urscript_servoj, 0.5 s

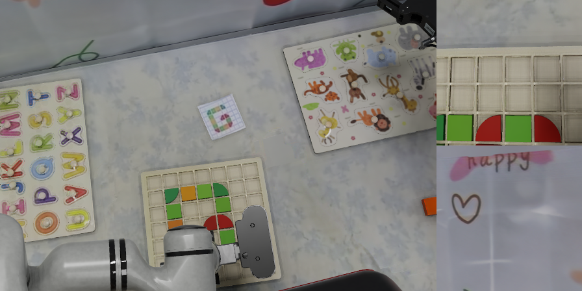R joints 10 115 -55 -86 -109 -50 122, 519 -332 239, 94 24 -24, 24 -97 -2, 64. L joints -59 -102 156 103 130 74 -184, 203 50 19, 6 -9 -99, -99 11 -7, 24. Camera 127 58 976, 27 -7 -96, -24 -97 0
servoj([0.1719, 2.0123, -0.9657, -1.5070, -1.9035, -0.8798, 2.1225]) # right
rq_move(0) # right
servoj([-1.0327, -1.7847, 2.7256, 1.7980, 2.2640, 1.2900, -3.2185]) # left
rq_move(159) # left

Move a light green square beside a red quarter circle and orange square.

servoj([-1.0948, -1.7985, 2.6742, 1.7519, 2.1614, 1.3447, -3.1833]) # left
rq_move(100) # left
